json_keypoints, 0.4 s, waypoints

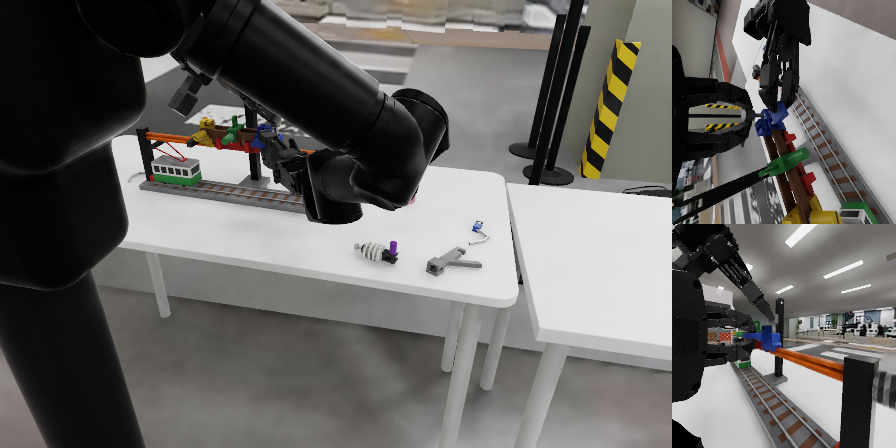R 545 -100 174, 75 66 -4, -2 -4 -100, 12. L 589 -111 218, 48 -43 -76, 66 75 -1, 22. Camera -420 -484 559, 84 19 -50, 22 -98 1
{"right": {"points": [455.0, -179.7, 178.5, 545.1, -99.6, 189.4, 544.4, -100.8, 157.9]}, "left": {"points": [531.3, -59.4, 309.9, 602.8, -95.6, 218.2, 575.3, -126.9, 218.5]}}

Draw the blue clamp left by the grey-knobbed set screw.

{"right": {"points": [458.2, -180.0, 178.5, 548.0, -100.0, 183.7, 547.6, -100.7, 163.7]}, "left": {"points": [531.3, -59.6, 309.9, 600.9, -97.9, 218.2, 577.2, -124.8, 218.5]}}
